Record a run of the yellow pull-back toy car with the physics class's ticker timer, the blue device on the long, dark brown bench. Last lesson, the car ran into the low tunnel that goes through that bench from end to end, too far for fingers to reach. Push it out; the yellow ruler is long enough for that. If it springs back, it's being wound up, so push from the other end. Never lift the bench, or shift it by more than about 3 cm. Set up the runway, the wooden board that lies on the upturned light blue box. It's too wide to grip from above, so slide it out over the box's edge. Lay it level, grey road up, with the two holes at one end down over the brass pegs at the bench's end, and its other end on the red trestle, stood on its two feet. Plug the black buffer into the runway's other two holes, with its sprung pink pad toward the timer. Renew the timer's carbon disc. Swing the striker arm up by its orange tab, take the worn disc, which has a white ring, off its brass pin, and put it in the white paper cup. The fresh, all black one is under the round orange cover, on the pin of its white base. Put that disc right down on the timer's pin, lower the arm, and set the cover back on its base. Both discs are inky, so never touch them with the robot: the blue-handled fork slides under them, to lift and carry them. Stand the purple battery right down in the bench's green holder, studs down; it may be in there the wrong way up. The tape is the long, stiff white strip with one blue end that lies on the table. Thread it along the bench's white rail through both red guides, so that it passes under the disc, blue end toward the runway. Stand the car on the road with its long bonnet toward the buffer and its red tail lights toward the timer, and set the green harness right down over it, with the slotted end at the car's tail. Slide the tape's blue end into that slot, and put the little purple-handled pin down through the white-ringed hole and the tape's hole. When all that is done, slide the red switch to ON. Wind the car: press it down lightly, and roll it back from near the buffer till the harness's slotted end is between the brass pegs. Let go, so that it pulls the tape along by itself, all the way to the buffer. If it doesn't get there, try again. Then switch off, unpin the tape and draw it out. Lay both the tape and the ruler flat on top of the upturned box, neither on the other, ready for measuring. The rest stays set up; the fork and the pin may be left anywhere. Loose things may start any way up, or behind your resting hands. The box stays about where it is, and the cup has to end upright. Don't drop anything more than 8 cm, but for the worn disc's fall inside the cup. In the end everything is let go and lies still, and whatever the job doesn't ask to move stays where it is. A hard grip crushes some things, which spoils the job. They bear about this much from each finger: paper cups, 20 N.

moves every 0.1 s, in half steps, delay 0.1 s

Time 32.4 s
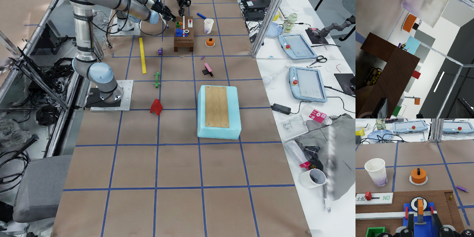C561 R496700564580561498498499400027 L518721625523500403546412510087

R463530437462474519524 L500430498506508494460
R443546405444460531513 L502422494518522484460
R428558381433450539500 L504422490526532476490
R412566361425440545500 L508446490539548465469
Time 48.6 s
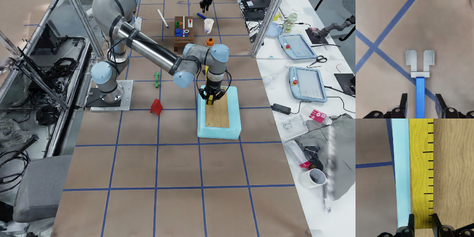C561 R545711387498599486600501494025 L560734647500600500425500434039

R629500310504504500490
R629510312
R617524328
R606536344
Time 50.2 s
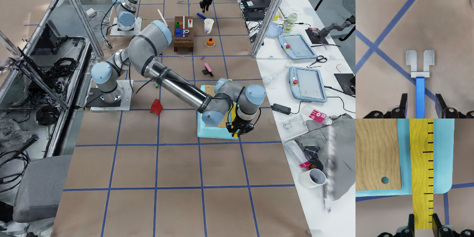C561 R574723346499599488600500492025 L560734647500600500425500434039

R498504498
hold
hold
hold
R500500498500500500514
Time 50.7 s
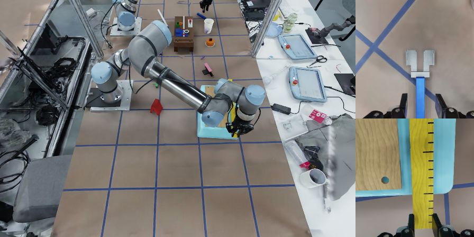C561 R573723346499599488600500492025 L560734647500600500425500434039

R500498500500500500514
R500500500500500500514
R500500500500500500514
R500492502500500500513
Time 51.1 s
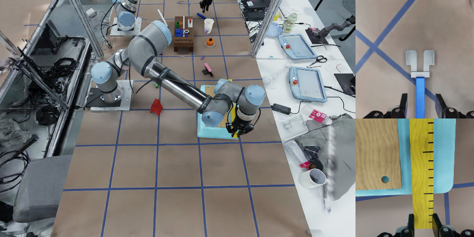C561 R573723346499599488600500492033 L560734647500600500425500434039

R500484502
R500468504
R502450506
R502434508
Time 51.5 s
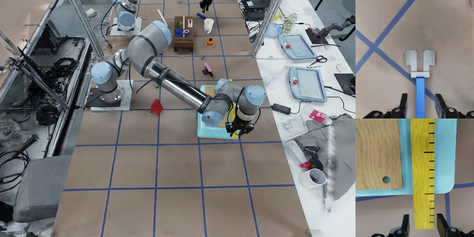C561 R573723346499599489600501492039 L560734647500600500425500434039

R504424510
R504430510
R504438510
R502456506
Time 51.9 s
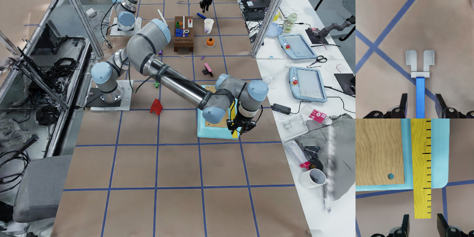C561 R573715346499599489600501492039 L560734647500600500425500434039

R502468506
R502478504
R502484504
R502488502
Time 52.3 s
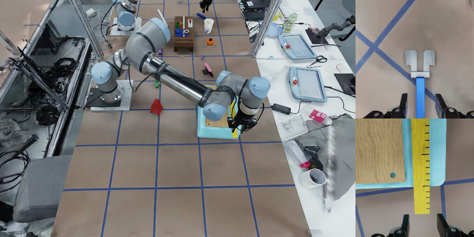C561 R573712347499599489600501492039 L560734647500600500425500434039

R502490502
R502492502
R502494502
R502496502
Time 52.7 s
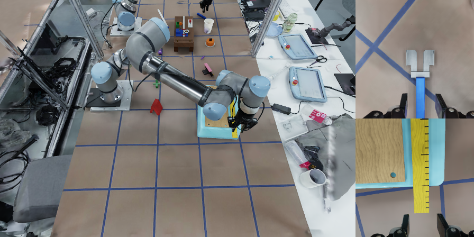C561 R573711347499599488600500492039 L560734647500600500425500434039

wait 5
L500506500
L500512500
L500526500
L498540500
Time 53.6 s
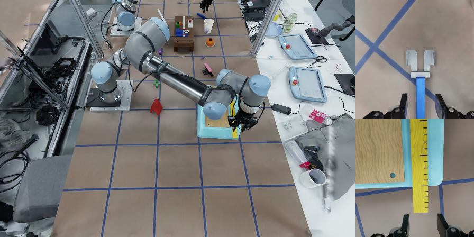C561 R574710347499599488600500492039 L560735647500600500425500434039

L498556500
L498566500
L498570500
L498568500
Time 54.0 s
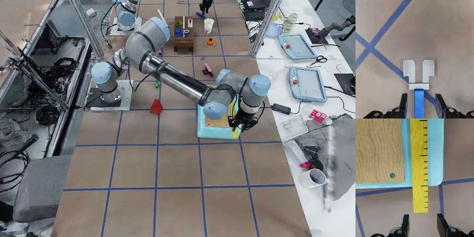C561 R574710347499599488600500492039 L560740647500600500425500434039

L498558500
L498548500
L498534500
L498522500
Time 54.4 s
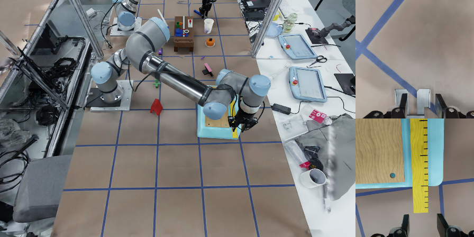C561 R574710347499599488600500492039 L560747647500600500425500434039

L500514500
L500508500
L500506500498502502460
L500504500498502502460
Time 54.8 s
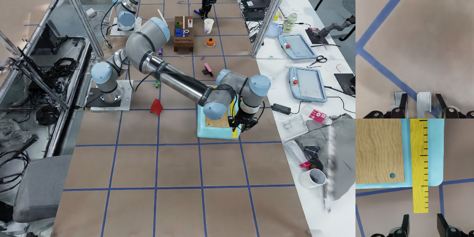C561 R574711347499599488600500492039 L560749647500600500425500434039

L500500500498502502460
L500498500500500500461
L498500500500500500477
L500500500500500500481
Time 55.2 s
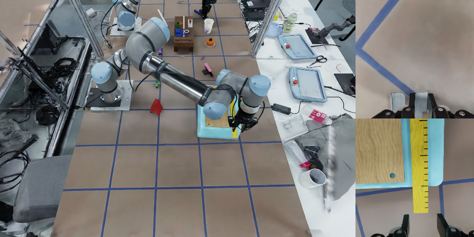C561 R574711347499599488600500492039 L560750647500600500424499435019

L500500500500500500481
L500500500500500500481
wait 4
L500498500500500500514
L500498500500500500505
L500498500500500500505
